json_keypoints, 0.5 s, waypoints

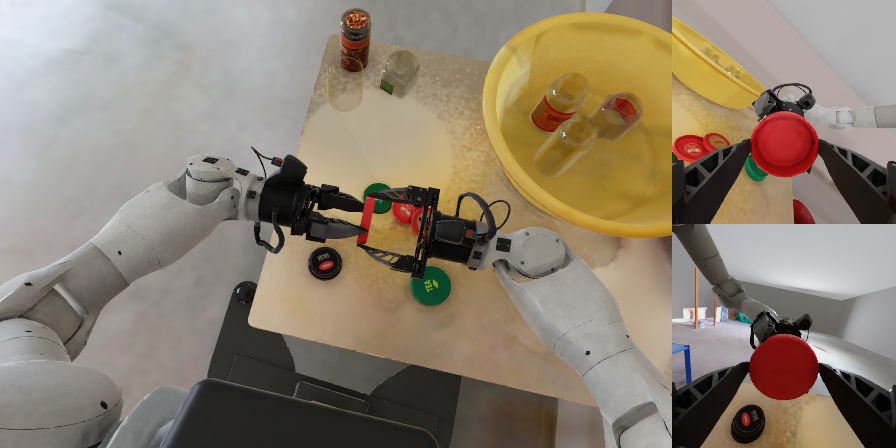R 353 -12 168, 0 100 0, 99 1 17, 82. L 354 8 171, 1 -100 -1, -74 -1 67, 73. Camera 103 -9 860, 32 7 -94, 22 -98 0
{"right": {"points": [354.0, -132.3, 168.3, 303.3, -12.6, 159.0, 403.6, -12.0, 176.5]}, "left": {"points": [352.7, 127.7, 172.0, 319.0, 7.2, 202.3, 388.2, 8.2, 140.1]}}

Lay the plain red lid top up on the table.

{"right": {"points": [354.2, -128.0, 170.1, 313.5, -7.9, 162.4, 395.6, -8.1, 177.1]}, "left": {"points": [352.7, 127.7, 172.1, 323.2, 7.3, 198.6, 384.0, 8.2, 143.8]}}
